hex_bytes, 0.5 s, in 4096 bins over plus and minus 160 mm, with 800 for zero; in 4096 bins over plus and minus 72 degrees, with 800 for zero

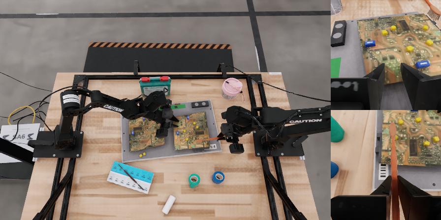R 234 942 301, -54 84 -7, -11 1 99, 8. L 44 980 384, 80 59 -10, -12 0 -99, 22. Camera 1027, -1 91 42, 100 1 0

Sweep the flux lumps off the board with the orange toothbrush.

7A67408577EF802803FFF8027FE802800800800BAA
